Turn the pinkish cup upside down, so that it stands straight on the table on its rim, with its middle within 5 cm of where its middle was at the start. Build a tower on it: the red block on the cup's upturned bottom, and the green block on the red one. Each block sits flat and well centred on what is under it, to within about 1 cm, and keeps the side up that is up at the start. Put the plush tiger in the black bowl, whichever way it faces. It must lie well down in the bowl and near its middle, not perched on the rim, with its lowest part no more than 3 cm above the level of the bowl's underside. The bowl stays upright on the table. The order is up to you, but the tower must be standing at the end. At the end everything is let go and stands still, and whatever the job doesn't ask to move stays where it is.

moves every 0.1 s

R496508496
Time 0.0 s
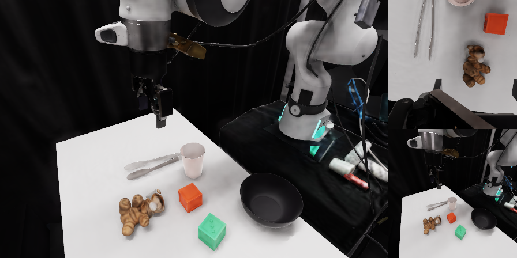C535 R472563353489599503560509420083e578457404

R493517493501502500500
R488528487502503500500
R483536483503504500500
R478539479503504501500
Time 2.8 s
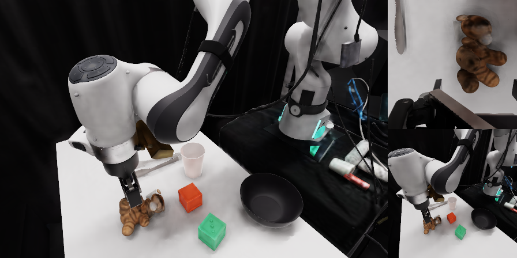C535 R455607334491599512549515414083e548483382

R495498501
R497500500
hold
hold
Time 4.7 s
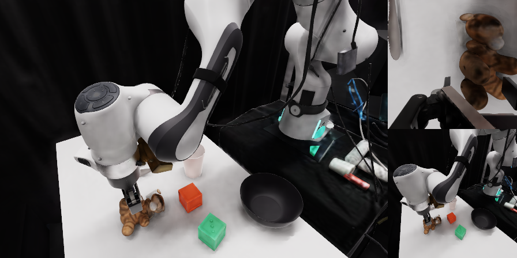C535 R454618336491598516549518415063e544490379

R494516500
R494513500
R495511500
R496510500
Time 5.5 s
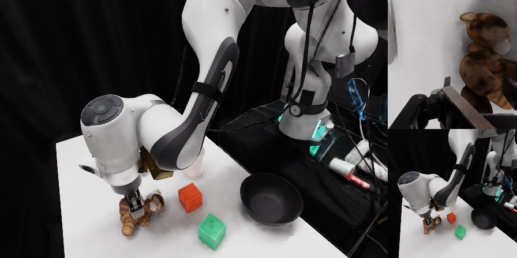C535 R453624337491598516549518415063e543493378

R497505500
R496503500
R496502500
R496502500
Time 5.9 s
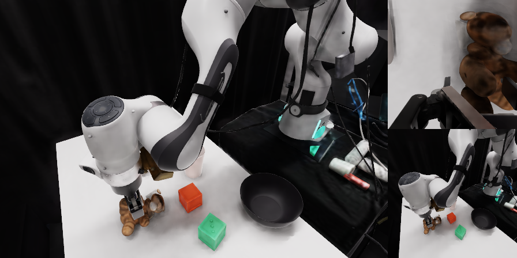C535 R453624337490598515549518414063e542493378

R497502500
hold
hold
R502500499
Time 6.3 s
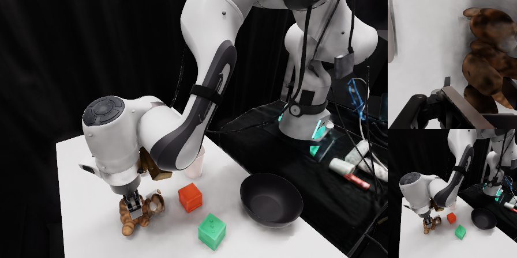C535 R452625337489598515548518414063e542493378

R503500498
R503499499
R502499499
hold
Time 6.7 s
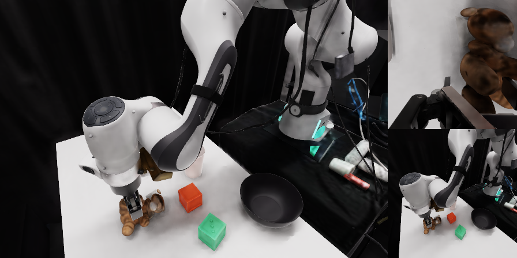C535 R452625336490598514549517414063e542494378

hold
hold
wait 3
R501499501500500500460
R501499501500500500460
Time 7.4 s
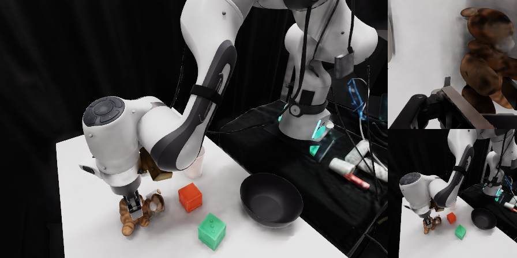C535 R452625336490598514548517414055e542494378

R501499501500500500460
R501499501500500500460
R501499501500500500469
R501499500500500499477
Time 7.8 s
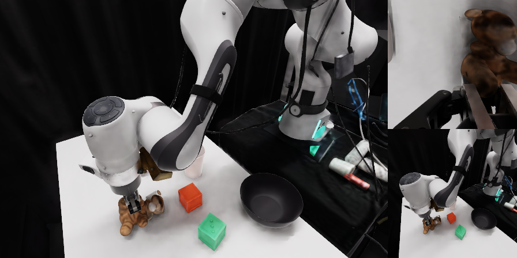C535 R452625337490598514548517414021e542494378

R502499500500500499479
R502499500500500499479
R502499500500500500479
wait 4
R504489502
R506480503
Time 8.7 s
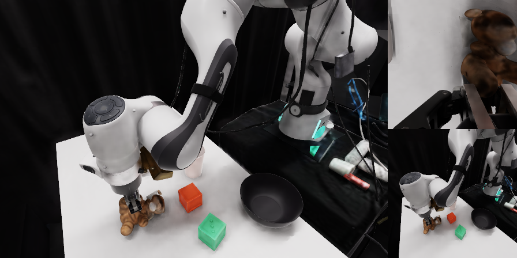C535 R453624337490599514548517414021e543492379

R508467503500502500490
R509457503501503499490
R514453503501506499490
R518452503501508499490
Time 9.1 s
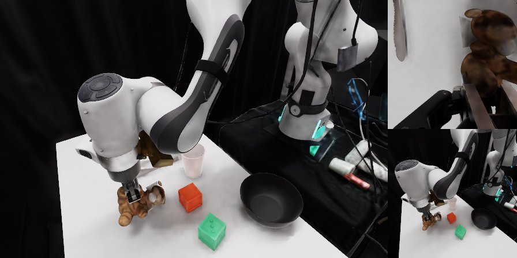C535 R454614337490598514546517413021e546487381

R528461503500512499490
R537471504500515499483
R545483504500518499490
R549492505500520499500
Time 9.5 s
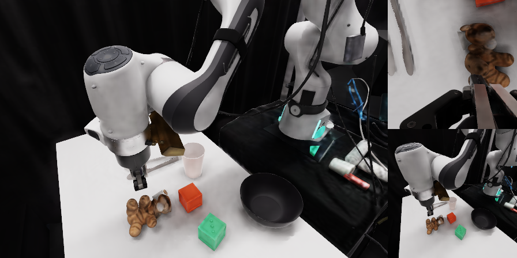C535 R464603338492598516532518407000e553477384

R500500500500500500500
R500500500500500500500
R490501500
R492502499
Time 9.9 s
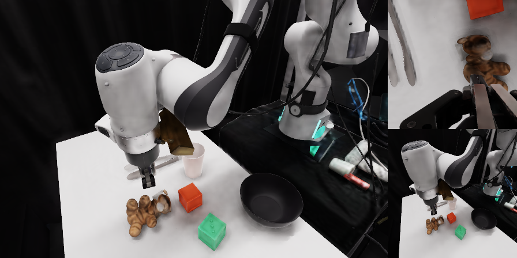C535 R467603339493598517530518406000e555475384

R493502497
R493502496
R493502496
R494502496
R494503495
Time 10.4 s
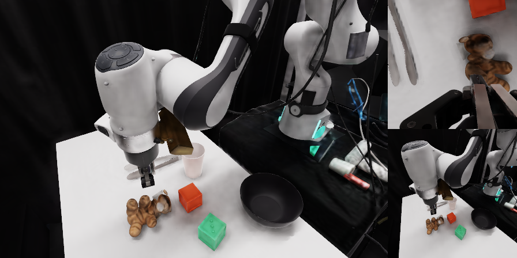C535 R467602339492598517530519406000e556475384

R495503495
R496503495
R496503497
R498503498
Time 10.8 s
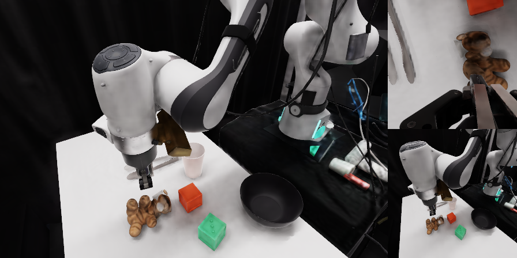C535 R466603338492598516530518406000e555476383

hold
hold
hold
R501498501
R501498501
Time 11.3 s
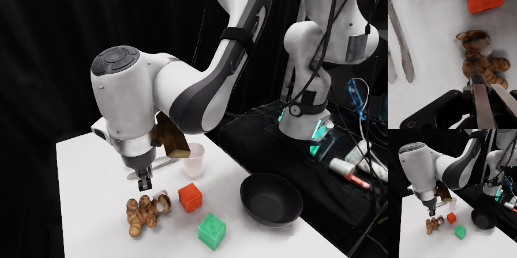C535 R465604338492598516530518406000e555477382

R495501497500496500540
R489503493500492500540
R483506489500490500540
R479510486499488500540
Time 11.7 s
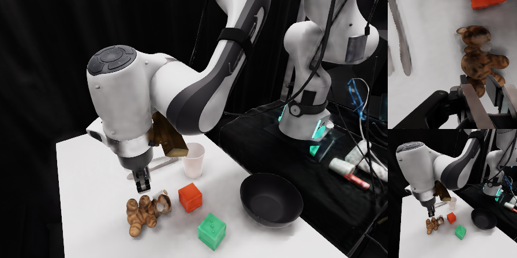C535 R463603336491598516537518409033e554478382

R477517487499488500537
R477523488499489499524
R482531493499492499512
R486535496499495499500
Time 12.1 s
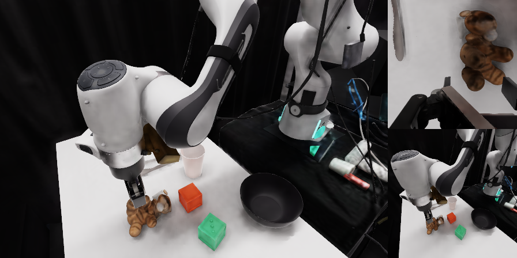C535 R458609334490598515547518413063e550483379

R491528497
R494526499
R496521499
R497519500
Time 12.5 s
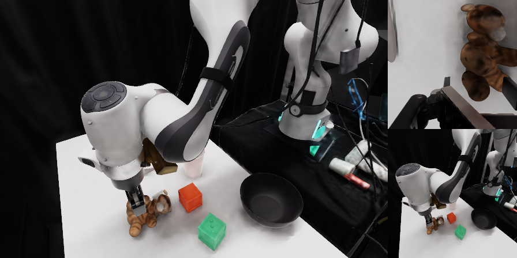C535 R456617334490598515548518414064e546488378

R497517500
R498515501
R498513501
R499512501
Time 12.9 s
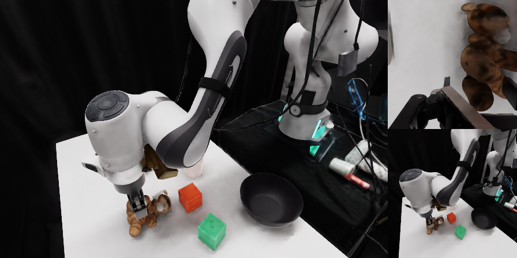C535 R456622335490598515548518414064e545490377

R499511501
R499511501
R499510501
R499508500
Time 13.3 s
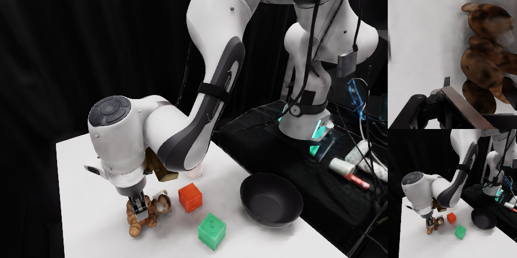C535 R456624335490598515548517414064e544491377

R499505500
R499503499
R498502499
R498501499
R499502499
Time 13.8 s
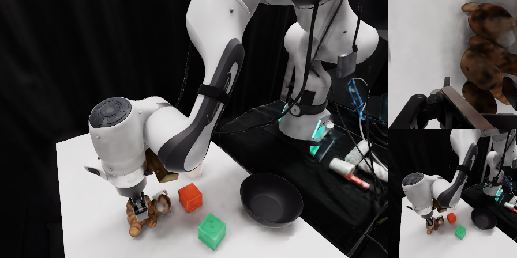C535 R456625335490599514548517414064e544492377

R499502500
hold
hold
hold
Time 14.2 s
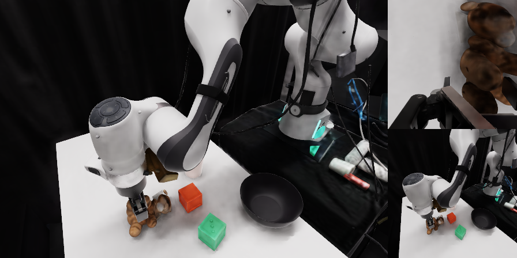C535 R456625335491599513548516414064e543492378

hold
hold
hold
hold
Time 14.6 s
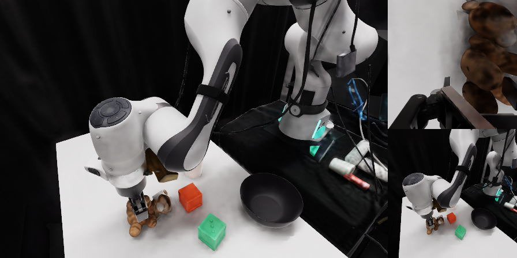C535 R456625335490599514549517414064e543492378

hold
R503499501501500501500
R506498503
R506498502501500501460
R506498502501501501460
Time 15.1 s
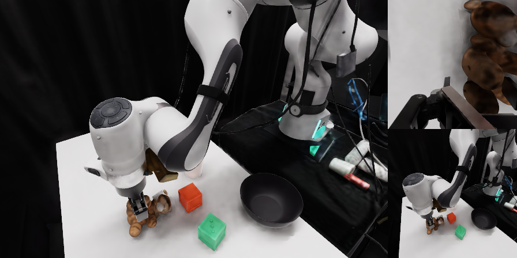C535 R455625335490598514549517415056e543492378

R507498502501501501460
R507498502501501501460
R507499502501501500468
R507499503501501500474
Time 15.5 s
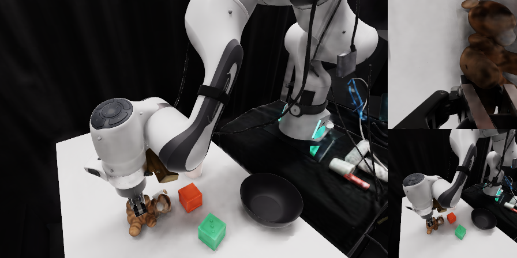C535 R456625335489598514549518415025e543492378

R507499503501501500475
R506498504501501500475
R506498504501501500475
R505498504
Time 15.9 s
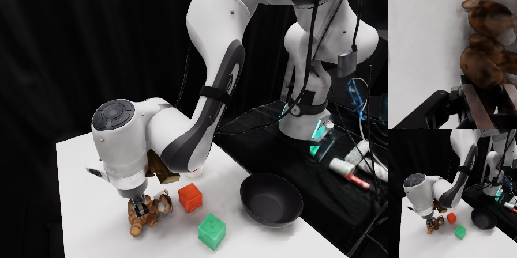C535 R457625335489598515548519414025e544492377

R503498504
R501498503
R500499501
R501489501
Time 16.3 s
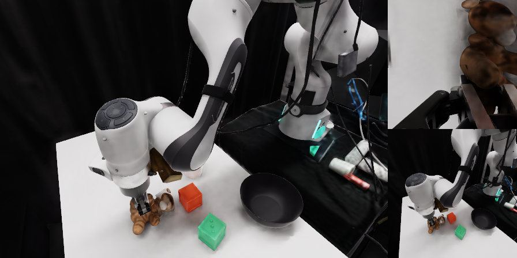C535 R458625336490598516548519414025e545490377

R504478501
R506465501499502500490
R508454501499503500490
R513448502500506500490
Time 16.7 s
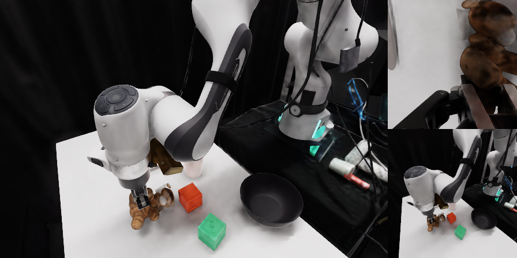C535 R459617336489598515547519413025e548485379

R517446502500507499490
R526453503500511499490
R534461503500515499490
R543474504500519499490
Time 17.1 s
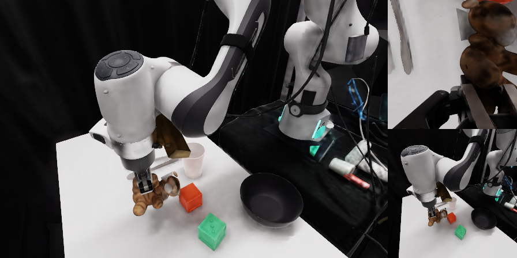C535 R465604337489598517536519409025e555476383

R548484504499521498490
R551491505499522498490
R551494505498522498490
R551495505498523498490
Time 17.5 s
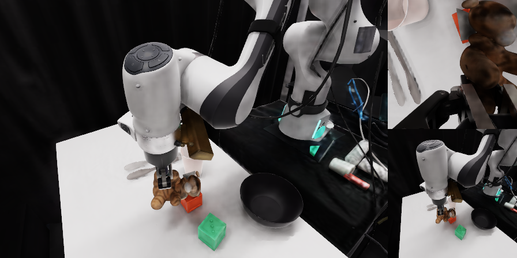C535 R479603340493598519515520403025e562470385

R550494503498523498490
R550493502497523499490
R549492501497523499490
R549491501497523499490
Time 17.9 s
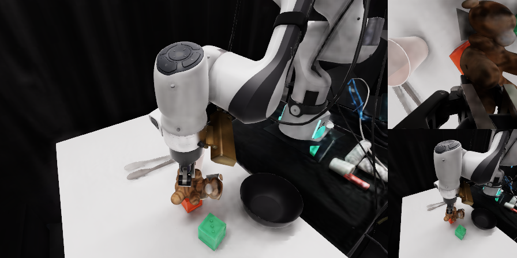C535 R495603342498598521492521402025e568465387

R548491501497523499490
R547491501496524499490
R547492500496524500490
R547492500496523500490
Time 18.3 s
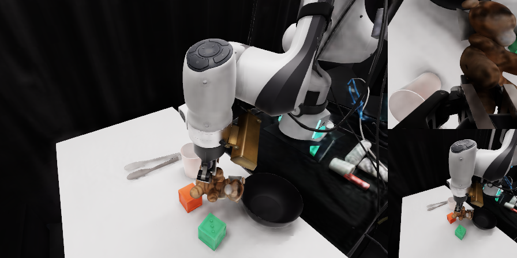C535 R509603344502598521470520407025e575461391

R547492499496523500490
R547491498496523500490
R546490497496523500490
R546490497496523500490
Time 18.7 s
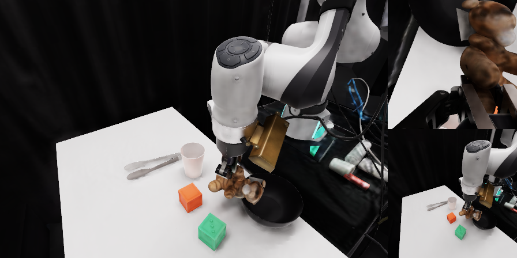C535 R524603346506598520449520417025e581458396

R547490496496524500490
R547490495496524500490
R545490495496522500490
R532490493496516500490
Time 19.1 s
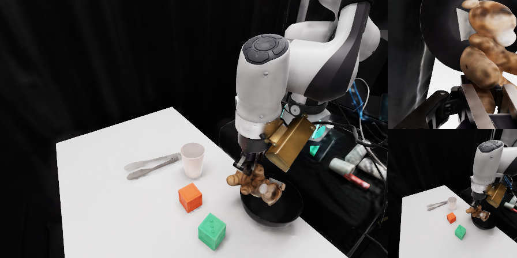C535 R538603348510598518431520430025e586455401

R527490492496514500490
R523490491496513500490
R521490490496513500490
R519490489496511500490
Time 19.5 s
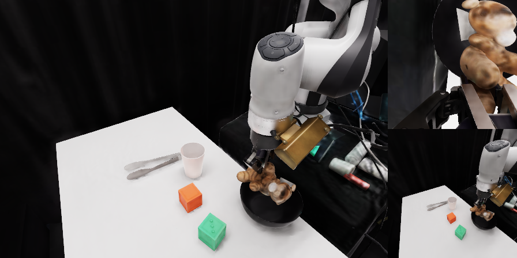C535 R546603350511598516423519439025e590454405

R513490488496508500490
R511490488496507500490
R509490487496506500490
R509490487496506500490
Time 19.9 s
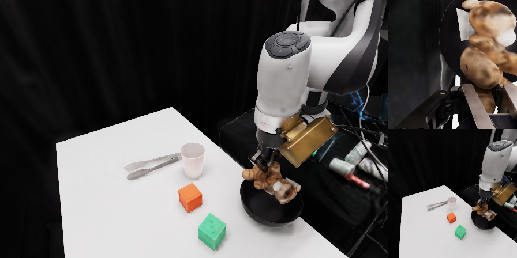C535 R549603350512598515419519444025e591454406

R509490487496506500490
R509490487496506500490
R508490487496506500490
R506489486496504500490
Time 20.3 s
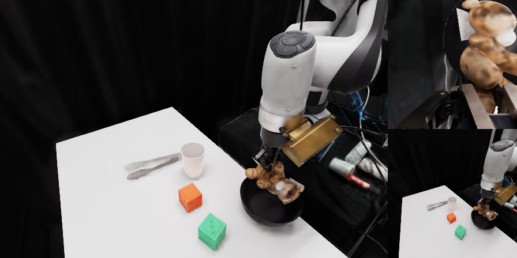C535 R552603351513598515417518448025e592453408

R503489485496503500490
R501489485496502500490
R500490485496502500490
R499490485497502499490
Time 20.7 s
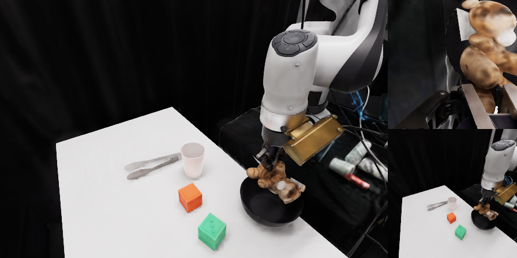C535 R553603351512598514416518449025e593453408

R499491485497501499490
R498491487
R497493490
R497495494
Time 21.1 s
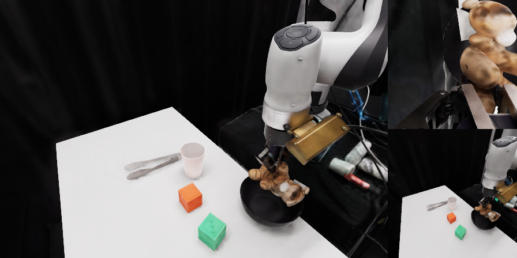C535 R553601347512599511415516450025e594453409

R497498498
hold
R499501502
R499502502
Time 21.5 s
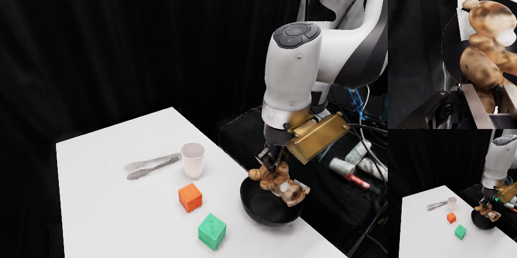C535 R553600347513599511416517449025e594453409

R499502501
R499502501
R500502500
R500502499
R500502499
R500502499
R500502500
R499502500
R499511500
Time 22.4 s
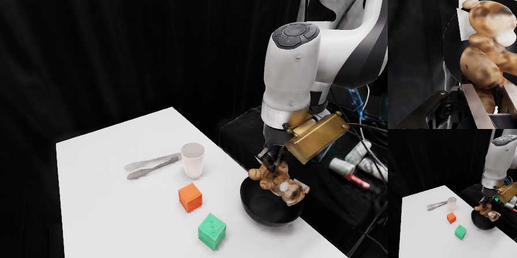C535 R553600347513598511416517449025e594453409

R499520501
R498531501
R498538501
R498533501
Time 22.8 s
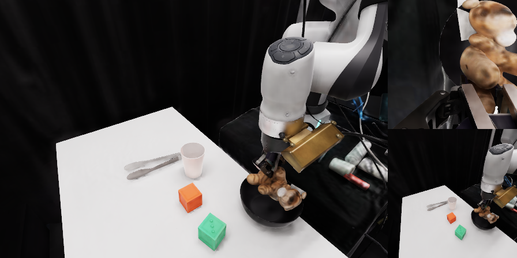C535 R553607347514598512416518449025e590454404

R499531502
R499526501
R498521499
R498518499
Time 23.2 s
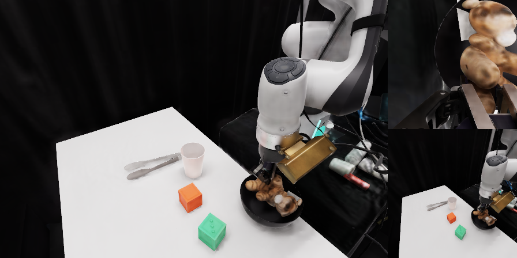C535 R553614348514598513416519449025e586456397

R498514498
R498511498
R498510498
R498510498
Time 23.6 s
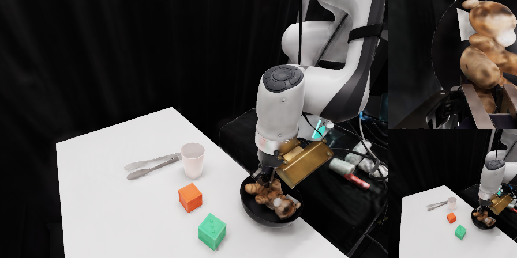C535 R553618348514598513416519449025e583458393

R498511499
R498511499
R498508499
R498505499
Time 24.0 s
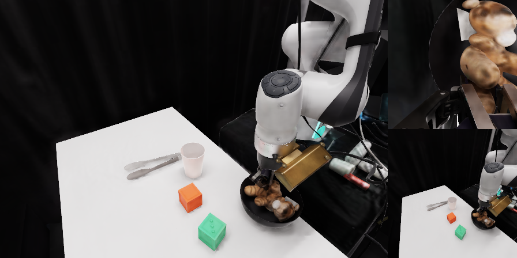C535 R553621349514598513416519450025e582459391

R498503499
R498501498
R498501499
hold
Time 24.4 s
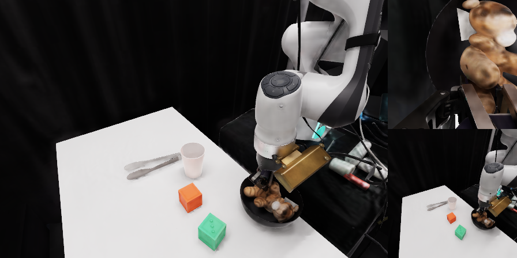C535 R552621348514598512416518449025e581459391

hold
hold
R501500502
R501500502
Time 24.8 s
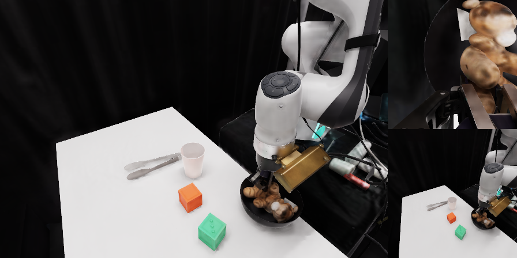C535 R552621348513598511416517449025e581459391

R501500502
R501500502
R501500502
hold
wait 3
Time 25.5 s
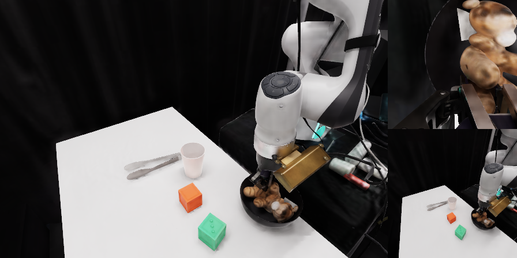C535 R552621348513598512416517449025e581459391

R500499500500501500527
R500499500500501500527
R500499500500500501527
R500499500500500501520
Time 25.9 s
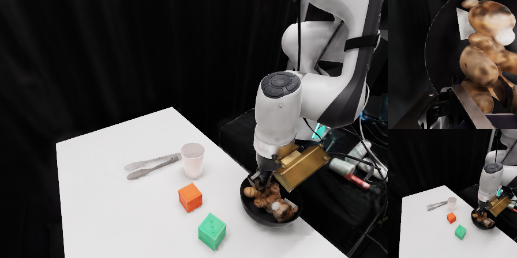C535 R552621348513598511416517449048e581459391

R501499500500500500507
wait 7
R501488501
R501477502
R498463501
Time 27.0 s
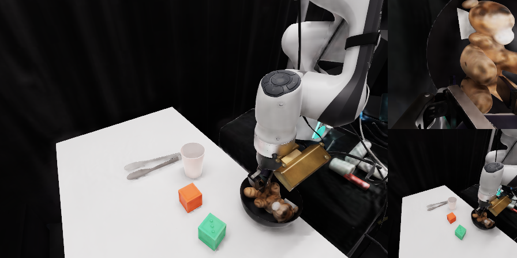C535 R553620348514598512416518449052e583458393

R495452500499500501500
R485451505496501500532
R476454513494501499532
R467468524491501498532
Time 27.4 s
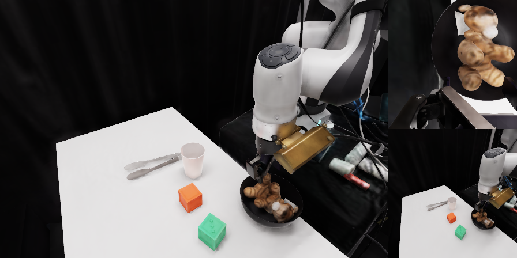C535 R549607348514599507416516449071e588455403

R462482530488501496519
R461492532487501494506
R461498532487501494500
R460499529487501494500
